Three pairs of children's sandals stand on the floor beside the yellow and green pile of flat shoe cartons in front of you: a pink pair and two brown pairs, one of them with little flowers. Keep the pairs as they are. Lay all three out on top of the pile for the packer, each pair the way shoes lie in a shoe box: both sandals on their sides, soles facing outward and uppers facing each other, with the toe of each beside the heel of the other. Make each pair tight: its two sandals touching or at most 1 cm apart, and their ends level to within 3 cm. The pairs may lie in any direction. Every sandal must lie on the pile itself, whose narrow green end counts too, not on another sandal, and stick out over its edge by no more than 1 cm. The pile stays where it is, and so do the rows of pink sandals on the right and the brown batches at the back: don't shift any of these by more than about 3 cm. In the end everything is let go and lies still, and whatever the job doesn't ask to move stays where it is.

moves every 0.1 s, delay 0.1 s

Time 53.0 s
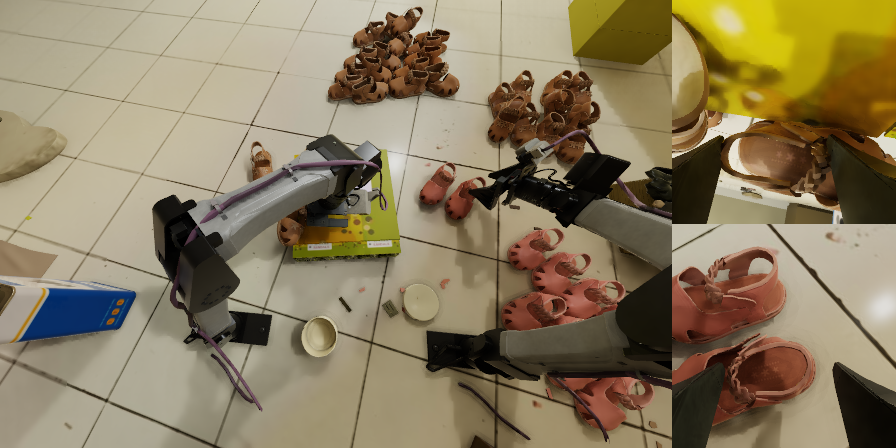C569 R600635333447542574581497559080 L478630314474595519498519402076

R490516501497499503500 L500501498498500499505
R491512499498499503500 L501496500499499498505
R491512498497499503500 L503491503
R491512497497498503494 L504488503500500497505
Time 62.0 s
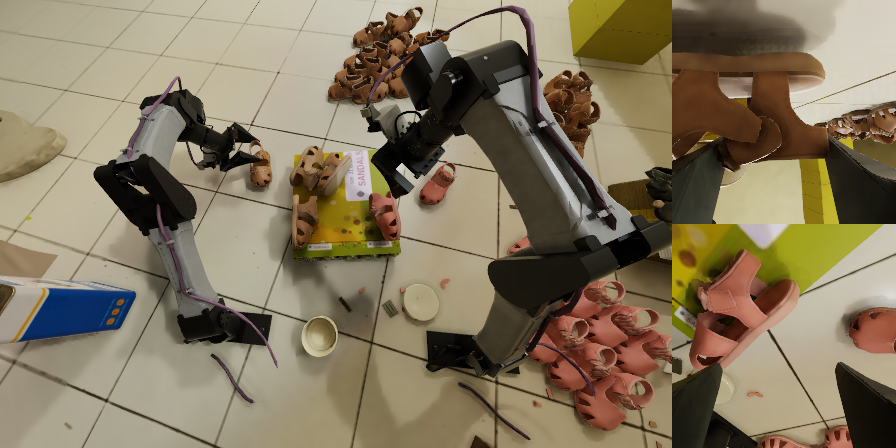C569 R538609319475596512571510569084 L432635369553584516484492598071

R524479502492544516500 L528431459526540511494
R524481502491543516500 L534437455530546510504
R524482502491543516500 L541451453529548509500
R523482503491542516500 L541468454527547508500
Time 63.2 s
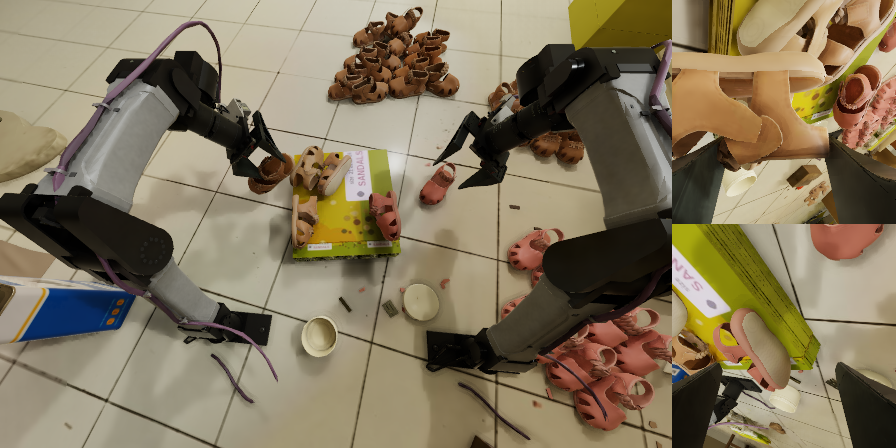C569 R566611325464592517572539443084 L460607332554584510581445523071

R525501511485541516500 L531485463530543499500
R525501510484541516500 L530485463530542499500
R525502511484541517500 L528486464530542498500
R526504512484540518500 L528487464531542498500
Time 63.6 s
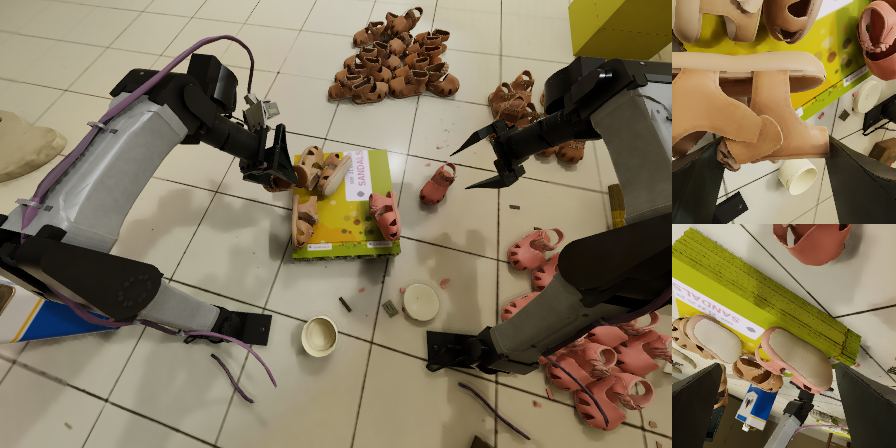C569 R575612327460590520537535414084 L469605320557582509580447473071

R526506513483540518500 L528489465531542497500
R526507513483540519500 L528491464530542497500
R525510515484539519500 L527493464530542497500
R524513515484539520500 L526495464530542496500
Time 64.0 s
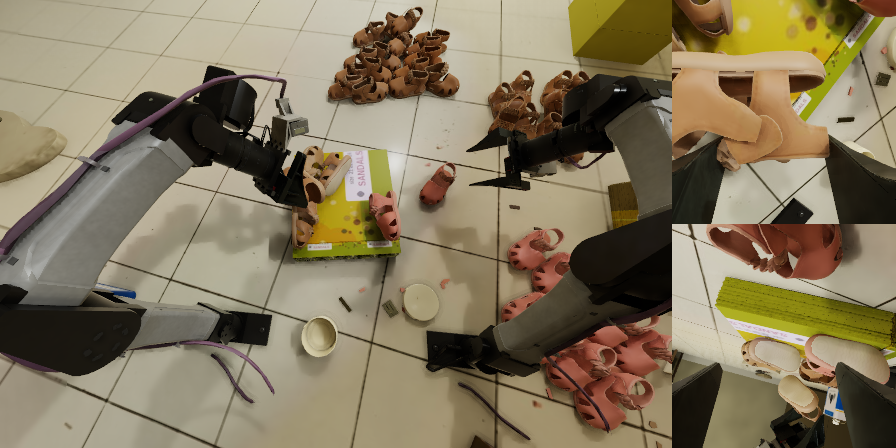C569 R583616331456587523494523403084 L477604309561578508559461429071

R522520517484536519500 L526497465530542495500
R519525517485533518500 L526499465530542495500
R506530517490521513500 L527505467528540494500
R493533515494511510500 L526510469527538494500
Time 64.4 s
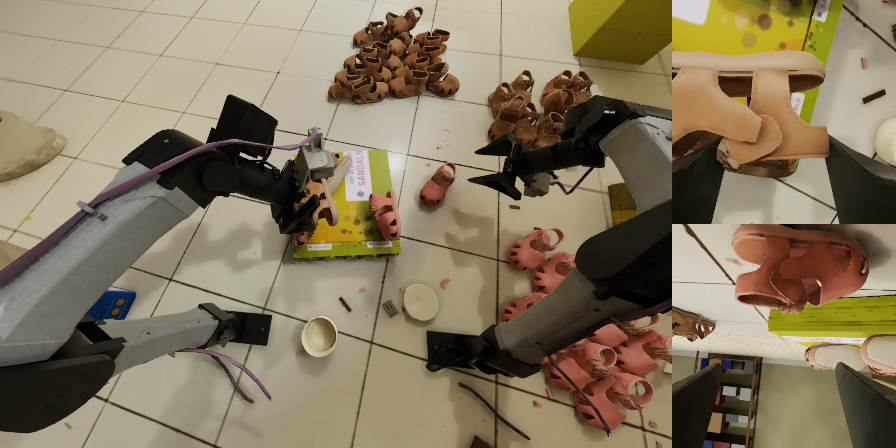C569 R590624337452584527460507409084 L485606298566575503522484404071

R488524511497504507500 L522519478519528495500
R485515506498500505500 L518527484512520495500
R490506502499499502500 L509530496503510499500
R497503501499500500500 L501531502496503502500
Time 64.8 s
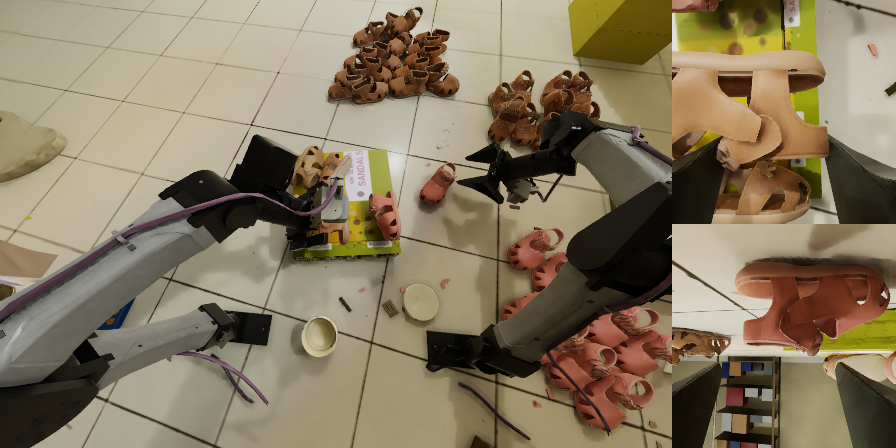C569 R588633340451583527454501411084 L490615292569573499496502400071

R501502500 L502518504496502501500
R501502500 L503510501497502500500
L503500500
L503498500500502497500
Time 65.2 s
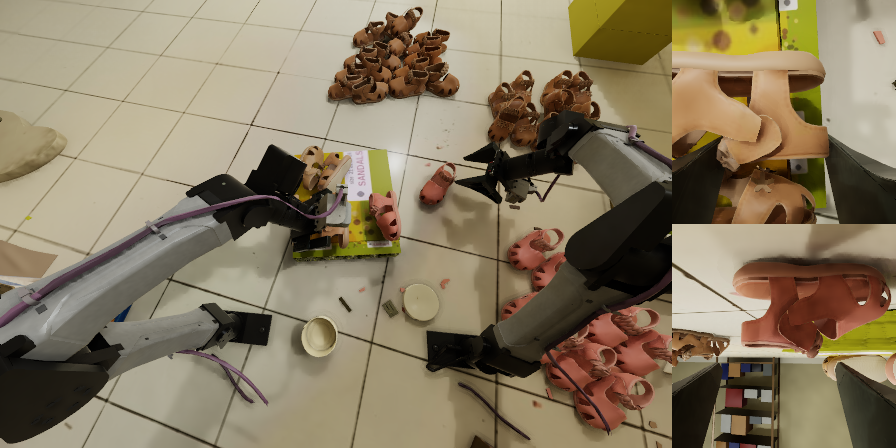C569 R588633340451583526454501411084 L490622293566575496495499400071

L503498500500502497500
L503498499499501497500
L503498499499501497500
L503498499499501497500
L503497499499501497500
L503497499
L504497499
L504497499
L503497499
R496505503 L503496500503502494500
R491510506499501500500 L503494500507502491500
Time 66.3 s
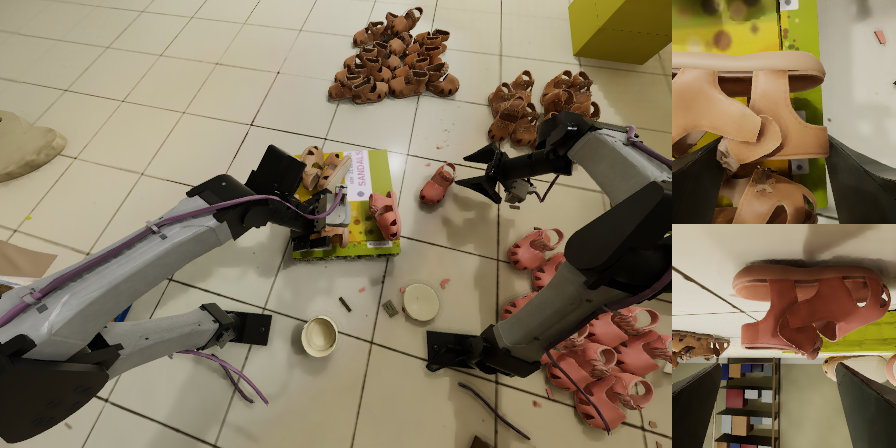C569 R588634340451583526454500411084 L490622293567574496495500400071

R486515507 L501499498507502490500
R481518506 L500502497507503488500
R483516504 L499505496505503490500
R487513502 L497507494503504492500
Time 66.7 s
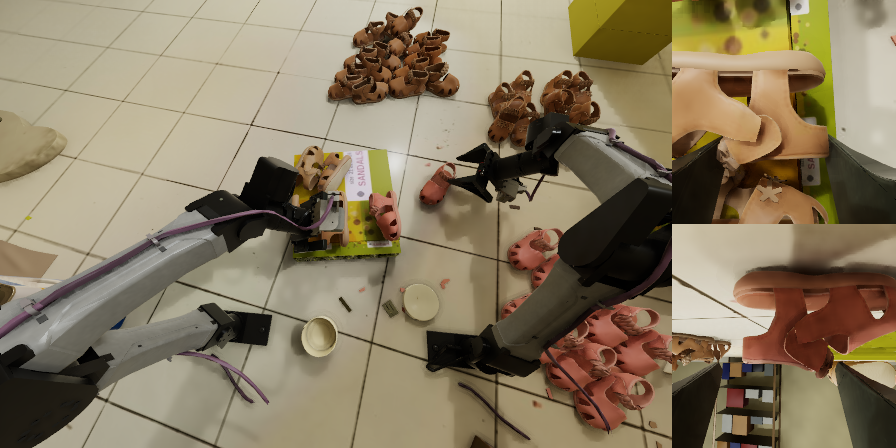C569 R584638343451583527453501412084 L490625294573569502495508400071

R491510501 L499502495502503494500
R493508500 L501498497502503494500
R495507499 L502494498502502495514
R496507499 L502492498502502496507
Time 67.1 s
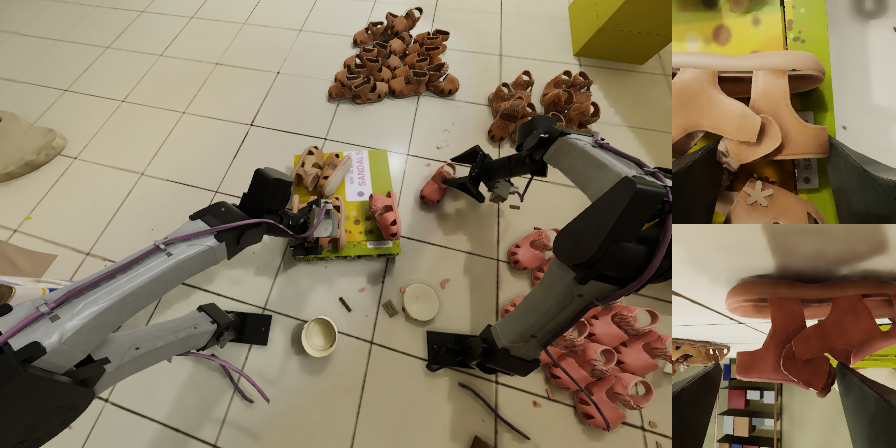C569 R582640344451583526453500412084 L489629293575566502495509401073

R496506499499499499494 L502492496501502497508
R496507499499499499494 L502493495501502497500
R496506499500499499488 L502485496501502497507
R497505498500499499488 L503478498502502496505
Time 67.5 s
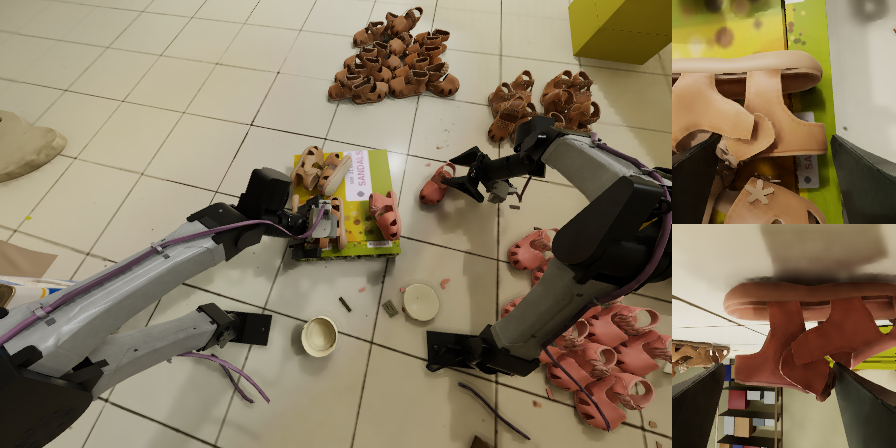C569 R581641344451583526453500412078 L489628293575566503494510401083

R497505498499499499488 L499466497501502497500
R499503499500499499488 L496453498502501497500
R499503499500499499488 L484438504502494499500
R499503499500499499488 L473432508502488501500
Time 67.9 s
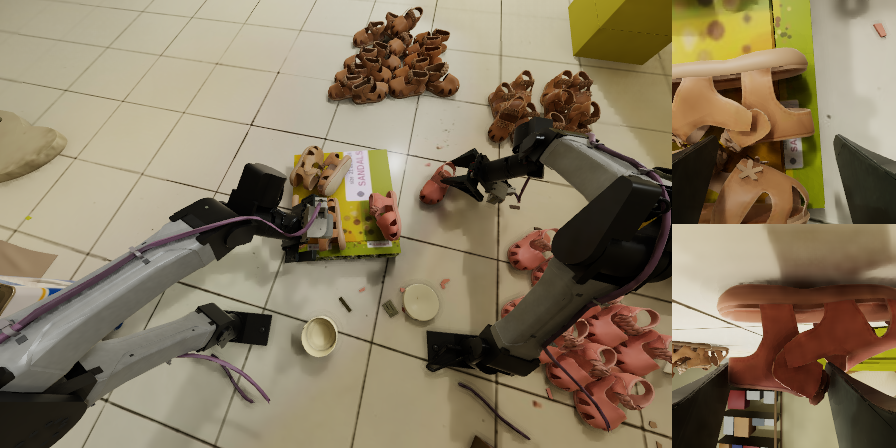C569 R581641344450583526453500412068 L485622290573568500495505400087

R506473498505497496488 L454437517498471505500
R514443496510494494494 L440446523493458509500
R504426488519481488494 L434457525491450510500
R492415485529469483494 L435463525493449509500
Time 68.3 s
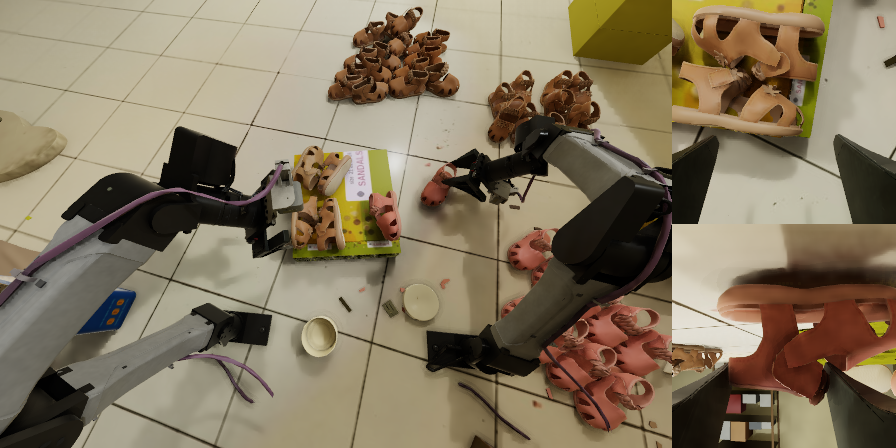C569 R581638341450584522457498410066 L469605294565575515524499403087

R483425479533461482504 L435473524492450510500
R478443475532458482500 L435479525491450510500
R473459474531457482500 L435479524493450509500
R473466474529457482500 L434479522495450508500
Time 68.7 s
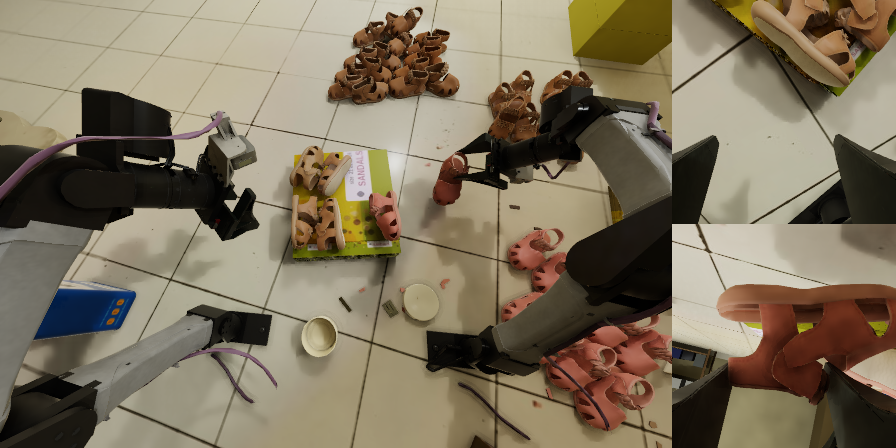C569 R577620336454585527490526404066 L448597301542583535569496427087

R475468474529458482500 L434475518499451507500
R476467476531458483500 L436473516501453507500
R476469475531458483500 L446477513501460505500
R476471476531458483500 L454480512501467504500
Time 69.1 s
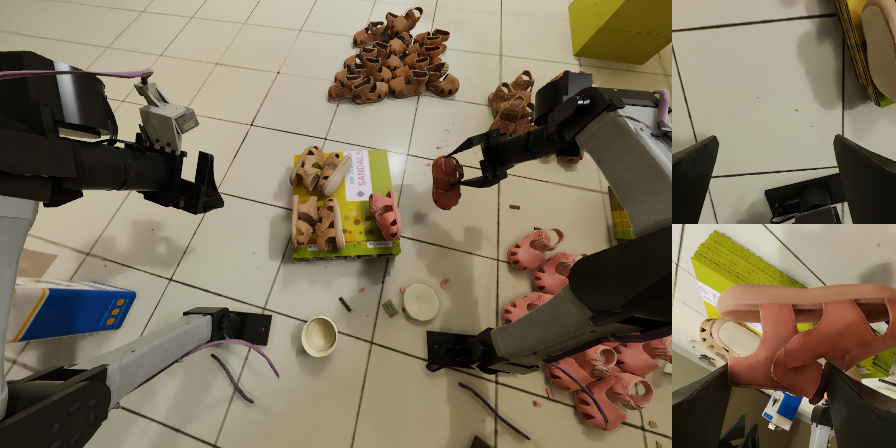C569 R568614329455585529534546418066 L428590307516587547595500468087

R476473476531458484500 L468484508502477503500
R477474477530458484500 L478486506503485503500
R478475477530459485500 L488489503502491502500
R478476478531459485500 L492492502502494501500
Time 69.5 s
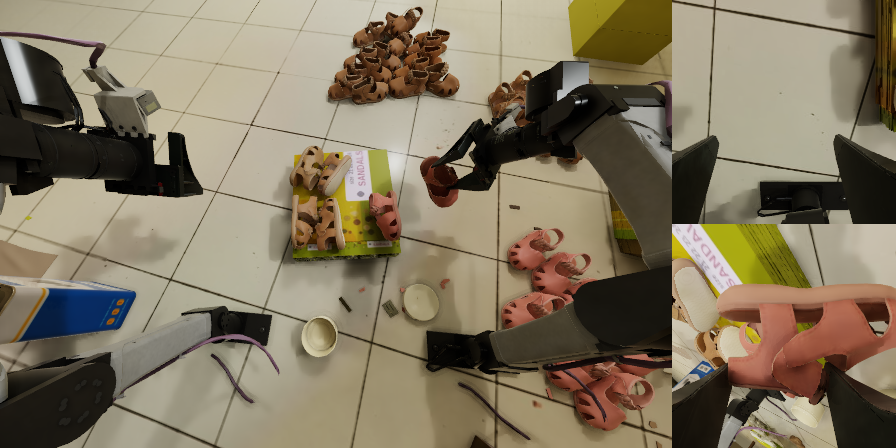C569 R560610323454583532568556453066 L419587310503587550599503489087

R477477478531459486500 L498500502500498500500
R477477478531458486500 L501506503499501499500
R477478478531458486500 L501506502
R477479478532458487500 L501505502
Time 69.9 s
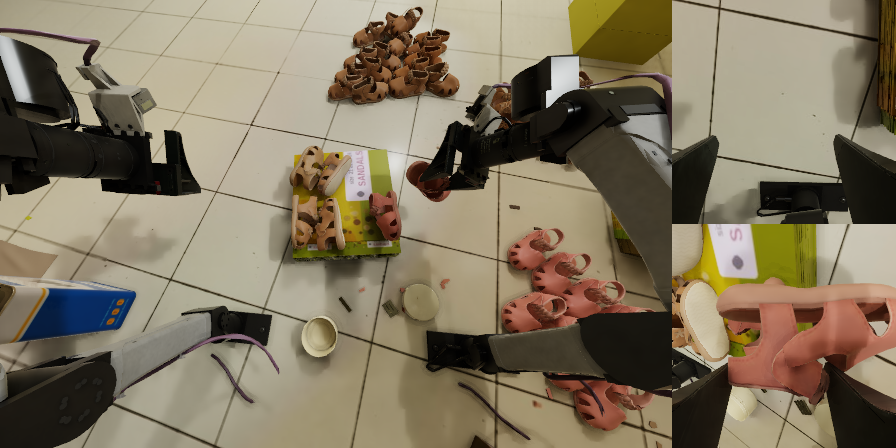C569 R551606317451581533585552499066 L418587310502587550599503490087

R478480479532459488500 L501503502
R478481479532459488500 L501502502
R477482479531459489500 L501502502
R476483479531459490500 L500502502
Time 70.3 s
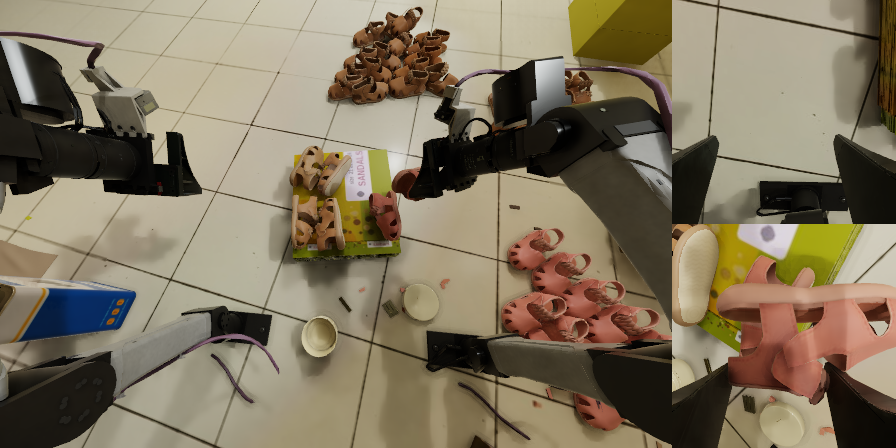C569 R543604311446578533581536546066 L418587310503587550599503490087

R474484478532458492500 L500502502
R471484476532457494500 L501502502
R470486476531457495500 L500502502
R470487476531457495500 L501502502
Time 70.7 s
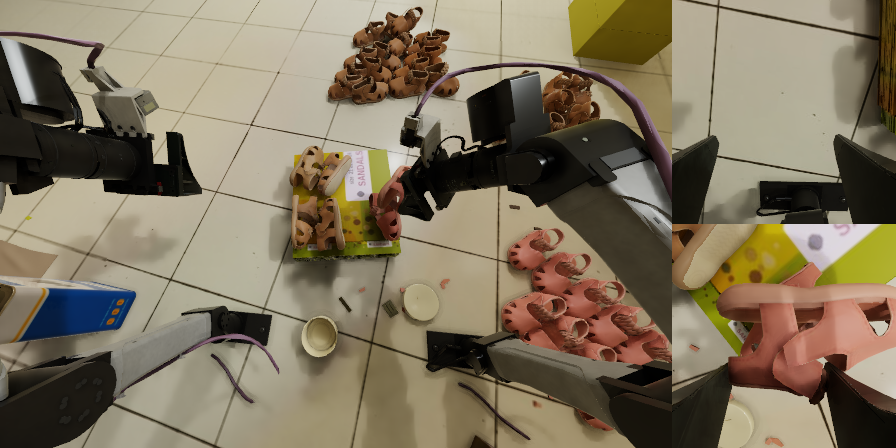C569 R533603305441575529556512582066 L418587310503587550599503490087

R469492476530457496500 L501502502
R468496476530456497500 L501502502
R467504477528459498500 L500502502
R467512478525461499500 L500502502
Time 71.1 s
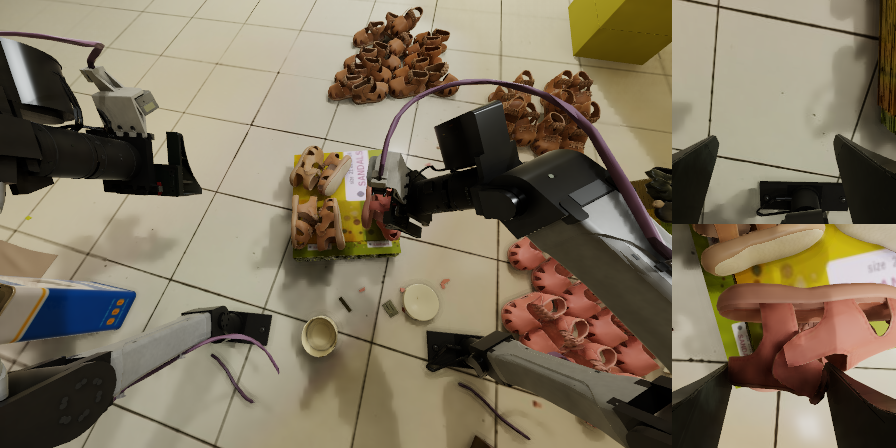C569 R523605299435573521516486598066 L418587310503587550599503490087

R473528484514472499500 L501502502
R479541492506481499500 L501502502
R492535501501491500500 L501502502
R501527504498496500500 L501502501
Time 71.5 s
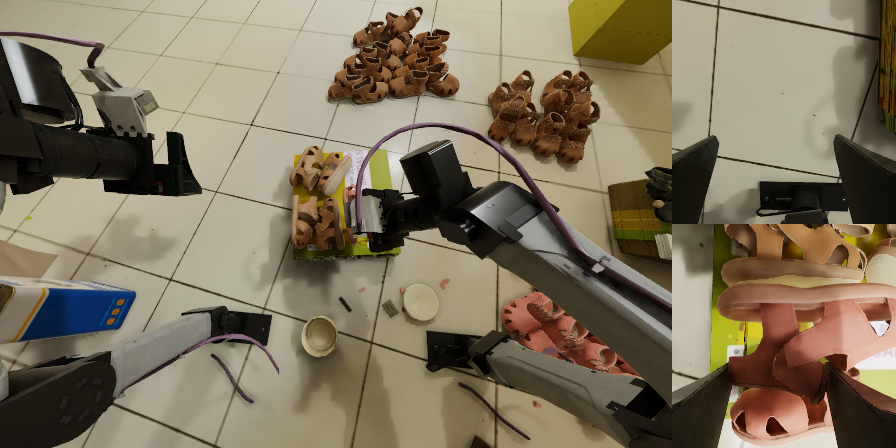C569 R515617296433573513490473596066 L418587310503587550599503490087

R501509502500499501500 L501502501
R498499500501500501500
R499497498
R500496499
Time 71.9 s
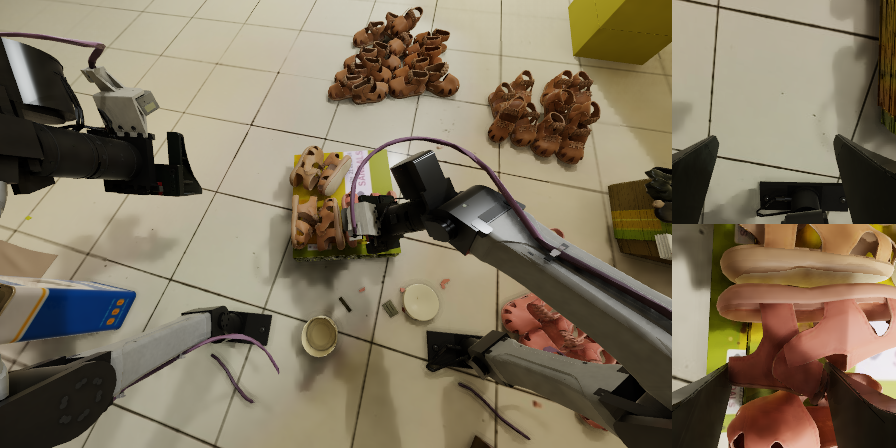C569 R515622296434574511488475596066 L418587310503587550599503490087

R500496499
R500496499
R499496499
R499496498
R499496498
R499496499
R500496499
R499496499
R499496499
R499496499
R499496499
R500503500501501501500
R500510501501503500500
R501514500500503499500
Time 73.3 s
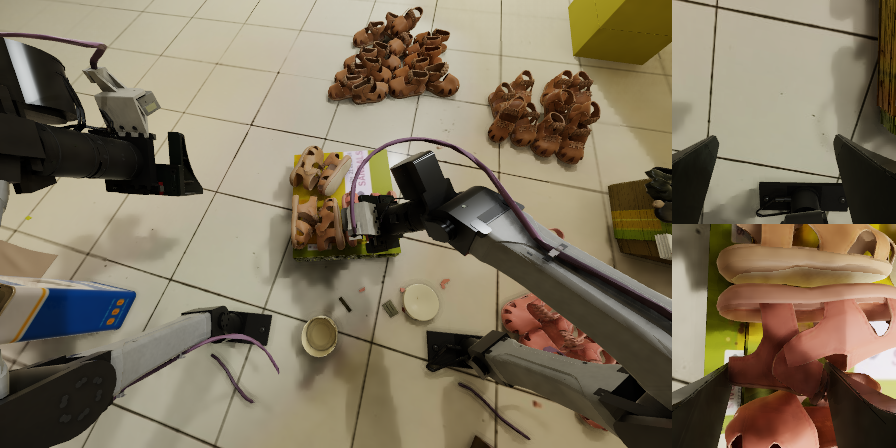C569 R515623297434574512489475596066 L419588310503587549599502490087

R502515499500503499500
R501511498
R501509496
R500504497500500499514
